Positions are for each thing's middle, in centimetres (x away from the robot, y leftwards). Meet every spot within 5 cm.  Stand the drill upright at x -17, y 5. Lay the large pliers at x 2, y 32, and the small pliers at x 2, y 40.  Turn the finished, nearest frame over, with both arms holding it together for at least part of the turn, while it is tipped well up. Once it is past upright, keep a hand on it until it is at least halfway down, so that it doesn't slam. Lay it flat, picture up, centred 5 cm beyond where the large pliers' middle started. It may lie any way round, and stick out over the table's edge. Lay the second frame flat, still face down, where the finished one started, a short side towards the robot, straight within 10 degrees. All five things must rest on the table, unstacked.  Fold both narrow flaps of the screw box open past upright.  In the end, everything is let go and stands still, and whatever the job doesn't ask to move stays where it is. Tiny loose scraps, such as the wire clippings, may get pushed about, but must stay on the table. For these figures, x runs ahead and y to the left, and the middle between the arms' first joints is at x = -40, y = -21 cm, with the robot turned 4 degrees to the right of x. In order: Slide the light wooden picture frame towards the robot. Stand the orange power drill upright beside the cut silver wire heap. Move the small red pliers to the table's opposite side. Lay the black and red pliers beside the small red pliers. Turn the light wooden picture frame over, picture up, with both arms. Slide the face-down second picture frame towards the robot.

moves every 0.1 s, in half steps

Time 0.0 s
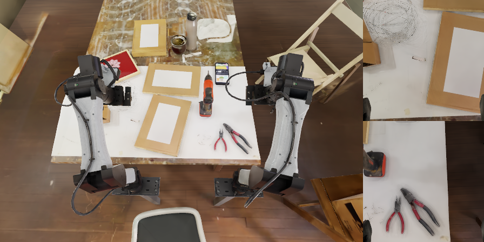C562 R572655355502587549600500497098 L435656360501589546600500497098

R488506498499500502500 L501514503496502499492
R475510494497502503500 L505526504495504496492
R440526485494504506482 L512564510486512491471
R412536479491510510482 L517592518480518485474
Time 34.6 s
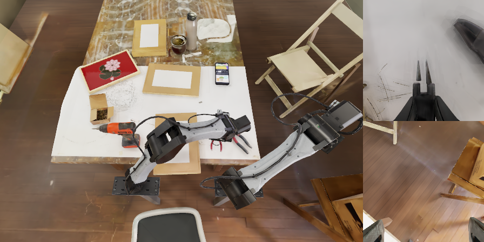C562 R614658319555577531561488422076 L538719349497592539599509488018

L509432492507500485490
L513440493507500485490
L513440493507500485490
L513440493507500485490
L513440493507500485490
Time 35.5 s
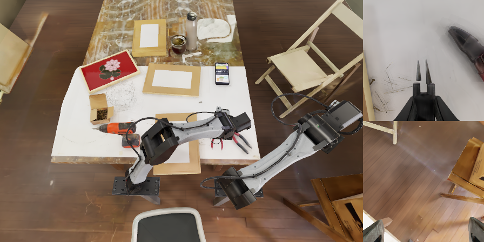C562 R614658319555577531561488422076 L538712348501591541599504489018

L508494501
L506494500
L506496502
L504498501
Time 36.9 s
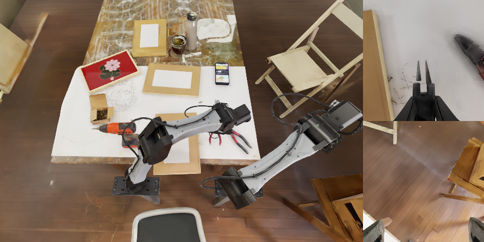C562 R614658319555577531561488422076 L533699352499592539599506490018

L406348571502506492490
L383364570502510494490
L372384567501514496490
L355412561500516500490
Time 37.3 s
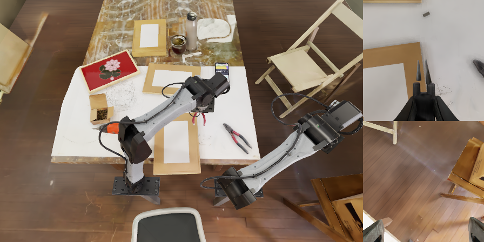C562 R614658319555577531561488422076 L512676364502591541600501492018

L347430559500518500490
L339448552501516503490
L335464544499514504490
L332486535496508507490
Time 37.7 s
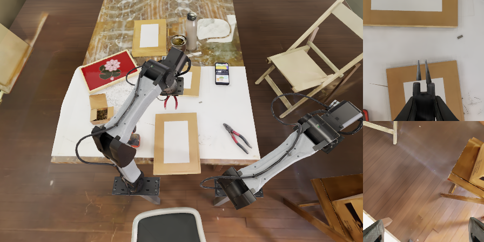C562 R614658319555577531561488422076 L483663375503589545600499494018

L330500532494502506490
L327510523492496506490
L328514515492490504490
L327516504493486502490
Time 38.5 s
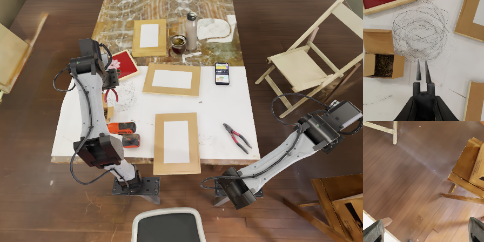C562 R614658319555577531561488422076 L418660379486589543597503526018

L327514517494494498490
L327524523494500498490
L326530527495506496490
L330546528497512497490
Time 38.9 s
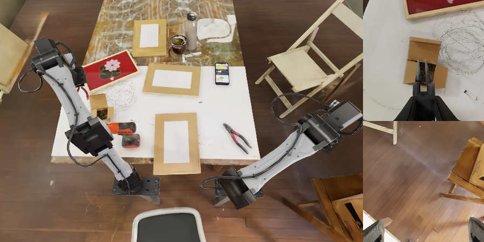C562 R614658319555577531561488422076 L387661381482590540594504534018

L330562532499518497490
L343592526497520495490
L349614526499520496490
L368640519499520496490
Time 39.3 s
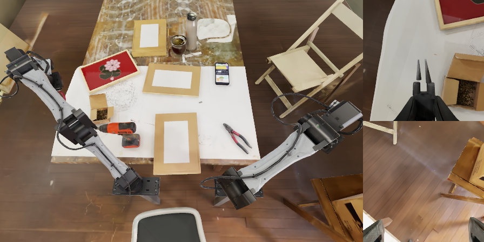C562 R614658319555577531561488422076 L358673384482590539595505532018

L383656520500518494490
L407672515499516491490
L425698512495514488490
L457706503492512485490
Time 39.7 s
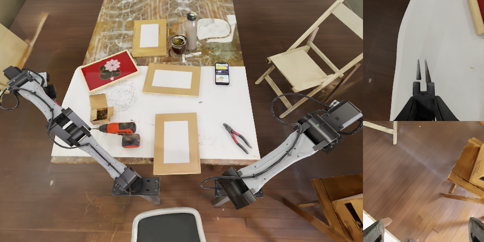C562 R614658319555577531561488422076 L340696387481589541596507528018

L483704495493510483490
L503652490493508483490
L512606489494508486490
L509580492499506489490
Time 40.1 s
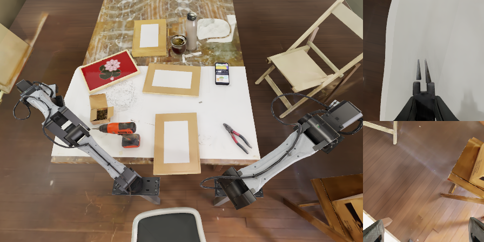C562 R614658319555577531561488422076 L339715387485591539597505526018

L508580494501504492490
R497508510497492503500 L512586489499504489490
R492516518492486504500 L512584487497504489490
R480536538482468509504 L512574489499504489490
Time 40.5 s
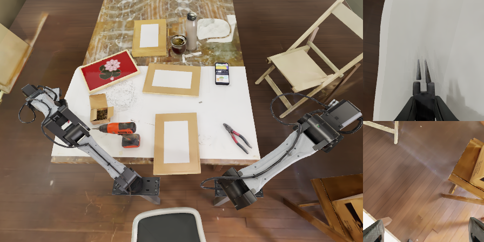C562 R613658320554577533564487424076 L339722387485591539597505525018

R468558555475454513500 L512572489499504489490
R451578568465438516505 L512564487497504489490
R437590572459428516500 L512556487497504489490
R426590569458422514500 L510550488499504489517
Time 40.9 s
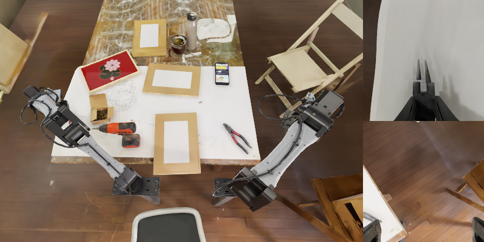C562 R606669332536587534586483451081 L339724387485591539597505525019

R422592561458420514500 L510552488499502489517
R415592551458418512505 L510550488497502489514
R411594543459418510505 L512552487497502489500
R404596531459416510500 L510534488497502491500
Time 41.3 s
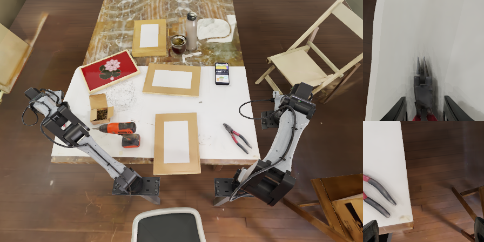C562 R592684342516595525599484496086 L340728386488591539597503525034

R404600524460416508500 L509512492498502493500
R404608512460416506500 L506466495
R404614505462416507500 L505432497
R421614492467430506500 L497398503505502504500
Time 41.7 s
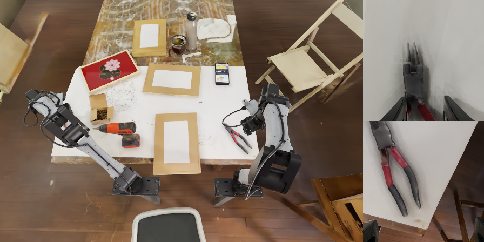C562 R576702345504599510591493541086 L343727383494593535597497524034

R438610483473442504500 L491378508508500509500
R462586480482462503500 L489388509509500511500
R477564480487476502500 L489400509511500512500
R489536488491486501500 L491420508509500511500
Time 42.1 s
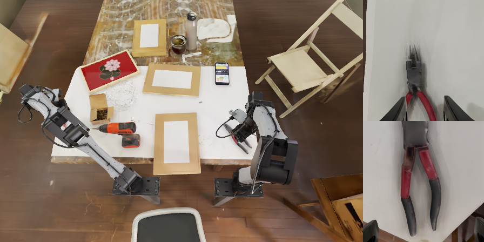C562 R570715343502600502582497558086 L343720383495593535597497524034

R492518491493490502500 L491428508509500511500
R495510494496494501500 L491432508509500511500
R495508496496494501500 L489434507509500511500
R495508496496496501500 L489434507509500511500
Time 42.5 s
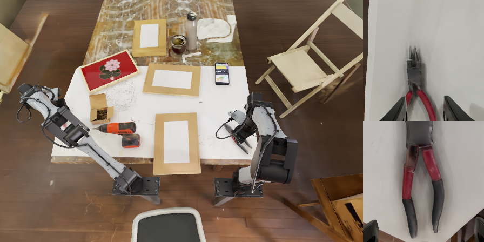C562 R570716343501600502581498559086 L342717384494593536597497524034

R495508496496496501500 L492442506507500511500
R497506497 L495460503506500506500
R499506497 L497484501
R499502497 L500506500
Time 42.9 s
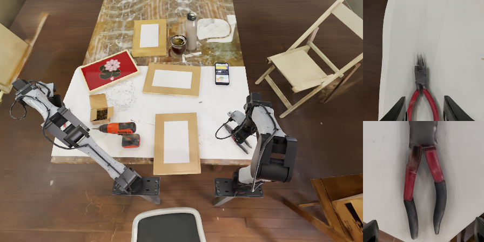C562 R569717343501600500580499560086 L341709385489591540597501524034

L503512499
L503514499
L503514499
L503514499
L503514499
L503512499
L503512499
L503512499
L503512499
R500510500 L501512498
R500518500 L503512499
R500540500 L503512499
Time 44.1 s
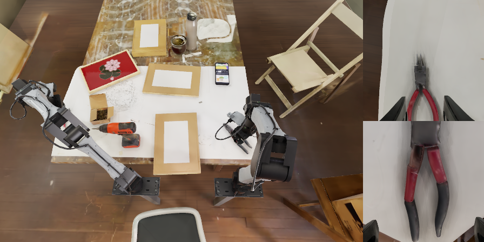C562 R569719343501600500580499560086 L341709385490591540597501524034

R499554502 L503512499
R499558497 L500510500
R497554497 L500508500
R499540497 L500508500
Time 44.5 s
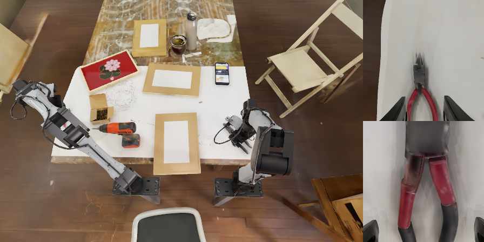C562 R569728342501600500579499561086 L341710384490591540597500524034

R501530498 L500506500
R500516500
R501508503
R501508503500500500460
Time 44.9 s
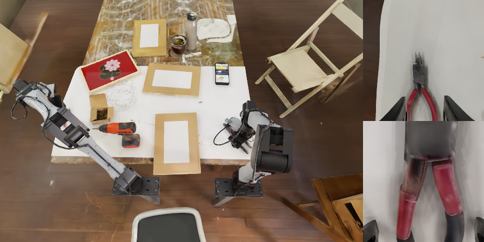C562 R569730342501600500579499561075 L342711384490592539597500524034

R499508502500500500460
R500508500500500500460
R499508497497500501460
R499508497497500501460
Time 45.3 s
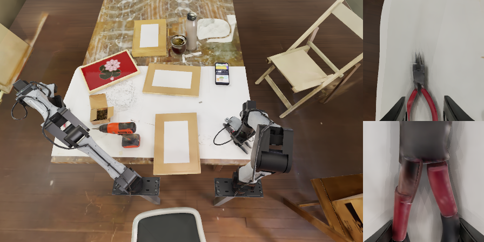C562 R569730343501600500579499561054 L342711384490591539597500524034

R499508497497500501460
R499508497
R499508497
R499508497
R499508497
R499508497
R499508497
R499494497
R499480497
R499454504500504500490
R498428512503506499490
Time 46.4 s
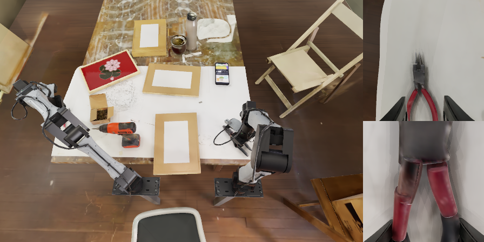C562 R568729338500600492579505561054 L342711384490591539597500524034

R494430540513518498490
R492440567522530496490
R483456574518548495490 L500476500499500502505
R473464573514562496490 L502454501501500503505
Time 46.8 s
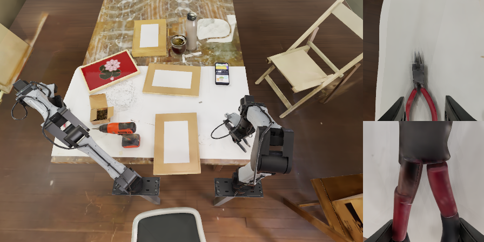C562 R566723344501600495586501551054 L342710384491592538597499524037

R465472579511578497490 L513406500505498506508
R462474580509588497490 L520362504509498511506
R461472584509596497490 L549326503510496514508
R460472586511598497490 L572296504514494517505
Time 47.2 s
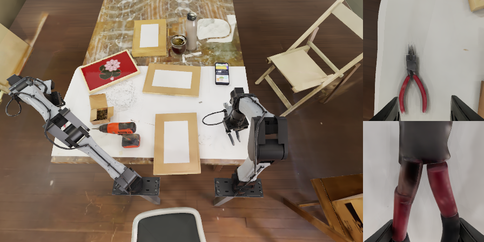C562 R558722353502600495599499516054 L347699382494593537597497524047

R465472579511590497490 L611290506514494517507
R469474570511582499490 L632292506515492519506
R476482557511566499490 L655328493510490514508
R482488551511554499490 L670374478503488505506
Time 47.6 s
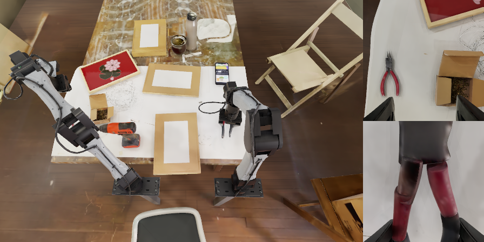C562 R553722359502600494598497481054 L369672384488590542597502523057

R487508540510536501490 L679422471496488499507
R493524536510524501490 L680448469494488498505
R497528530510514501490 L682462469496492501508
R498530514504510499490 L679466473499496504506
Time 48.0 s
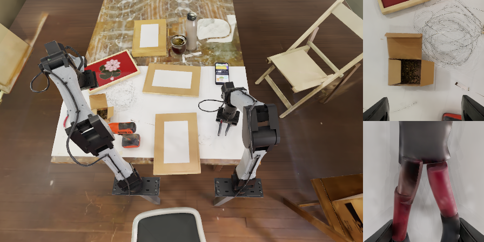C562 R552727363501600497596498471054 L402667382493593537598499520066

R498518506504506501490 L676468480503504505508
R499504510504506499490 L673472483505508506505
R500494513506504500525 L670476487506512506507
R500492515506504500525 L668478486507516504505
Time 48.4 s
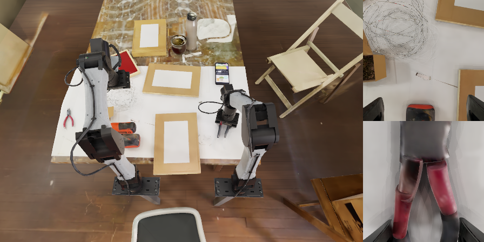C562 R552729362501600496595497470067 L435666381498593536600500506076

R500492515506504500521 L667478483507518504508
R500492515506504500500 L667478482508520502506
R503472516506504500500 L665482477506520502508
R509452518506504500500 L665488477506518502506
